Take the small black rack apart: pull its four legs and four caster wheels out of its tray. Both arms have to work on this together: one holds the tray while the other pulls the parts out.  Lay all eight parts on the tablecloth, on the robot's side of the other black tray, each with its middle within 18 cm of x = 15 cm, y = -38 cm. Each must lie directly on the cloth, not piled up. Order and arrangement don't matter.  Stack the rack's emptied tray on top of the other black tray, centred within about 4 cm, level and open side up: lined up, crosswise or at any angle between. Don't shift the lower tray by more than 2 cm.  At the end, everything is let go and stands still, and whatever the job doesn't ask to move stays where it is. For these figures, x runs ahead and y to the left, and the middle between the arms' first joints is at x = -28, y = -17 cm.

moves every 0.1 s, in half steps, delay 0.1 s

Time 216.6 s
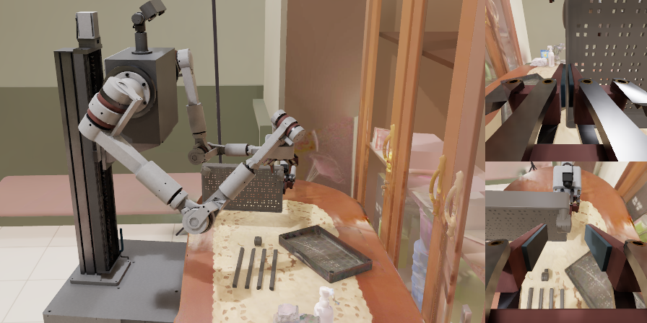C520 R531658668508574567599498490047e472663590 L535683682490500401401500510002e461684793

hold
hold
R501510508498500502500
R500520518498500504500
R498530524500502504500
R499536528501502506500
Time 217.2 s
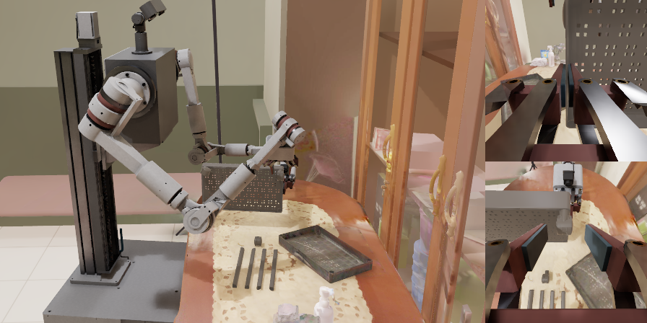C520 R532662671507574567599500489047e472664592 L535683682490500401401500510002e461684793

R496530524
R498522520
R499516512500500500460
R499510508500500500460
R500502502500500500464
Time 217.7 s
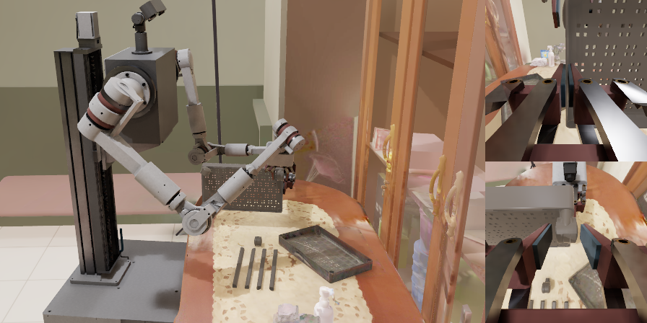C520 R531667676506574567599502489031e470666594 L535683682490500401401500510002e461684793

R500500500500500500475
R500500500500500500475
R500500500500500500475
R499500490
R498500478
R497500470
R497500466
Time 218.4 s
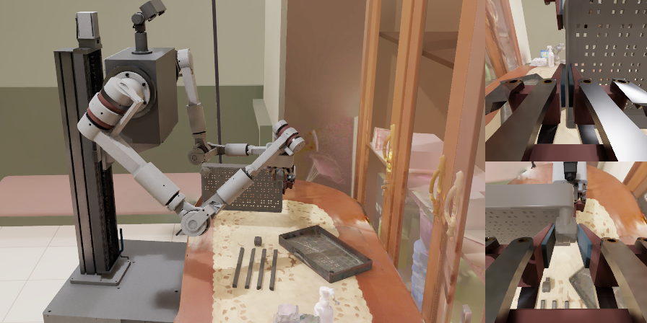C520 R531668674506574567599502489026e469667593 L535683682490500401401500510002e461684792

R500500480
R501500494
hold
hold
R492504485
R485510471
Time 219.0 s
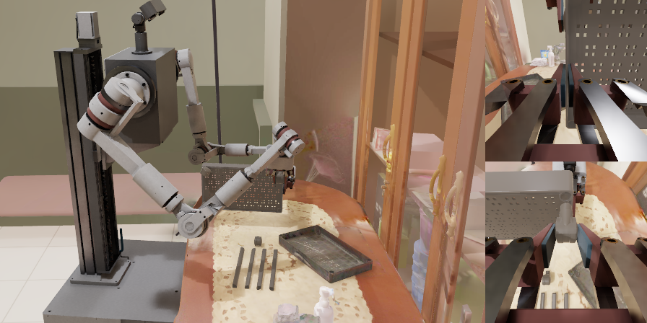C520 R531668669506574567599502489026e467668590 L535683682490500401401499510002e461684793

R464534478 L509504507512498501498
R443552492500500498490 L516510517524496502499
R419574496 L527514525546492501498
R407586495 L535518533563488504498
R399594496 L545518544568490501498
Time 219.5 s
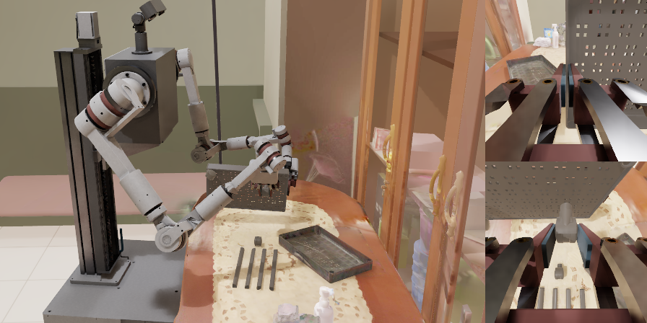C520 R516680666507574567599501489026e450676585 L540686686495527404400494504002e467681798

R397596496500498500490 L553520551571490503498
R411598495 L562520554571488503498
R427598495 L566522556570490501498
R458588498 L559516548570490501498e613402466
R478578498 L551514543571490503498e603396445
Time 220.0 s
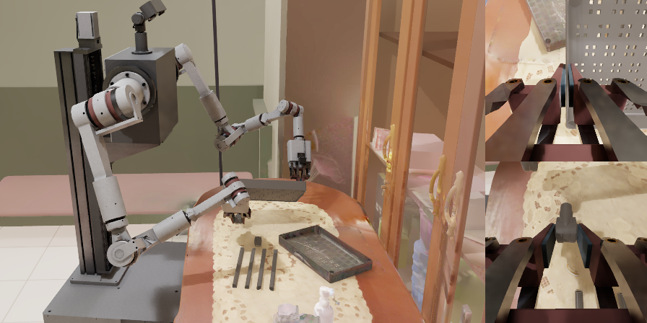C520 R495705665507574567600500490026e420684580 L554695702500582442401491487003e493664799

R490554499e463506510 L540510536571492503498
R494536501e477504510 L535504527569490503498
R498518502500500500516 L528502515550494501498
R498508500500500500516 L521502512532498501498
R500504500500500500514 L509498505514498501498
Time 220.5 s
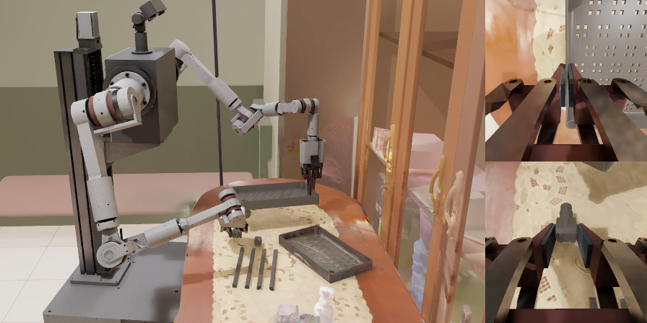C520 R494716665507574566599500490031e412685581 L563697710500600495403499475003e511640780

hold
hold
hold
R500482500
R500464500
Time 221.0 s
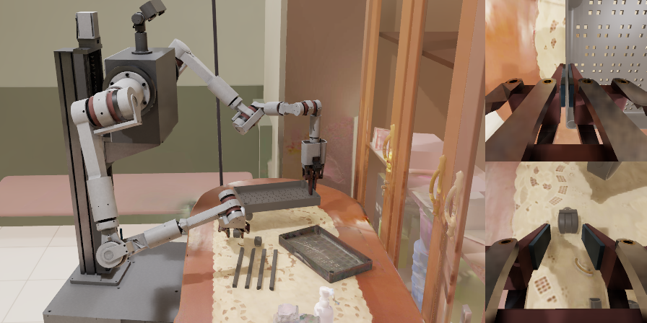C520 R494716665506575566599500490040e414685581 L564697711500600500403500474003e512638777

R500438500490496497500
R502418498482492498500
R507404505472486497493
R508392515465482493493
R512410537463482492494
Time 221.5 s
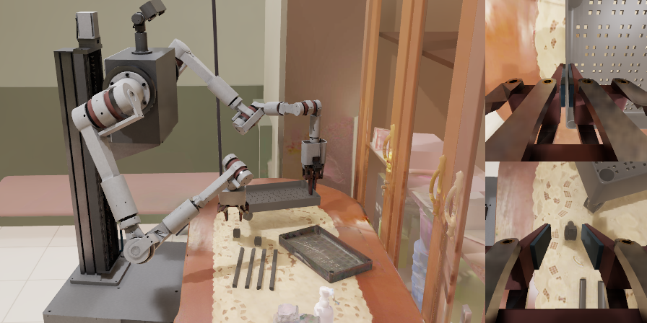C520 R492697665501585553600500497036e434682585 L564697711500600500403500475003e512638777

R516432557463482494500
R516456579465480493500
R514478595465480495500
R511492587463482496500
R508498576463482496500
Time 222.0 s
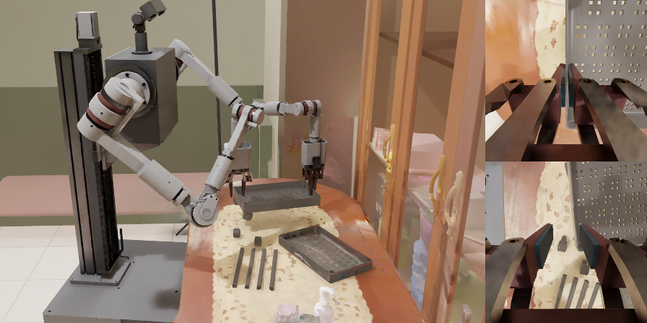C520 R495685682499598520599498515033e471668609 L564697711500600500403500475003e512638777

R506498560472486497500
R502500542480490498500
R502500520490494499500
R501498508
Re495506507
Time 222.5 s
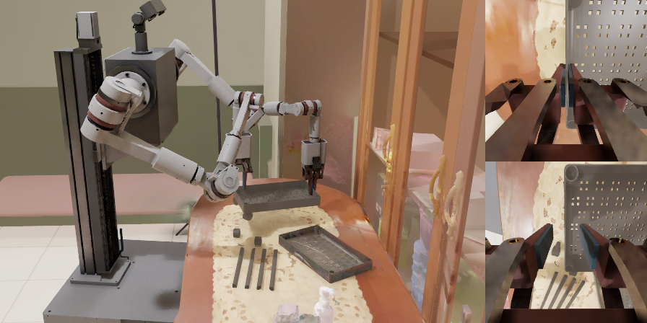C520 R496685694500600500597500525033e480658627 L564697711500600500403500475003e512638777

Re492506505
hold
hold
hold
R498516498500500500490
R498530496500500500490
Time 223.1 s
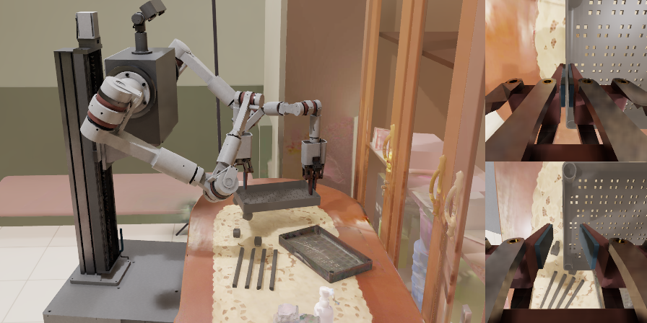C520 R496686694500600500597500525032e479659627 L564697711500600500403500475003e512638777

R497542494500500500494
R497550494
R495540494
R495530494
R498520496500500500476
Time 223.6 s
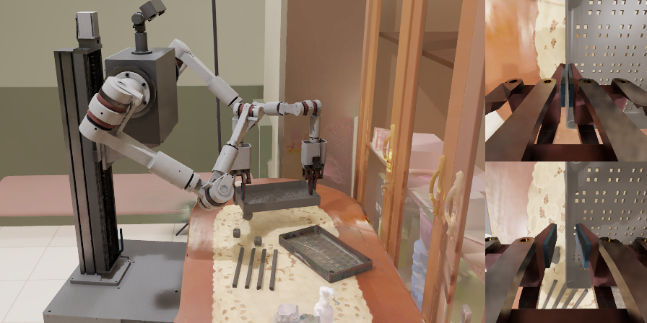C520 R496696693500600501597500525024e476663624 L564697711500600500403500475003e512638777

R500512498500500500476
R500504500500500500487
hold
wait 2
L500498500500500500514
L500496500500500500508
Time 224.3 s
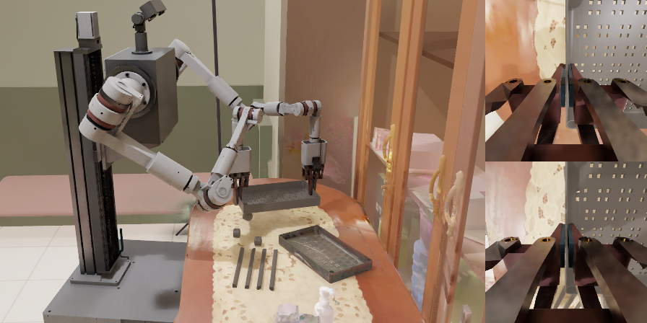C520 R496698693500600501597500525003e475664623 L564698711500600500403500475003e512638777

L500482500500500500511
L500470500500502500505
R502486498 L502442498498502498537
R502474498 L502422498498502498534
R505458489504502500497 L502398496491506495522e524458522
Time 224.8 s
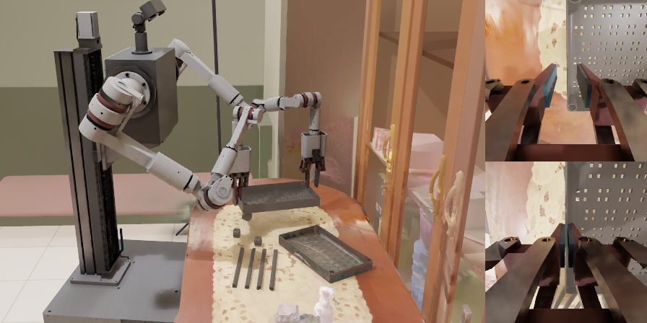C520 R496697692500600500597500525003e474665621 L564688711500600499403499476035e514635778

R506448481508502501497 L499382492483510492505e524462538
R515452466532506503497 L484396485478512486500
R521462452557510502497 L467414469474516484500
R527480425567516505497 L440448448473518487500
R525494411573514509497 L423474431475516486500
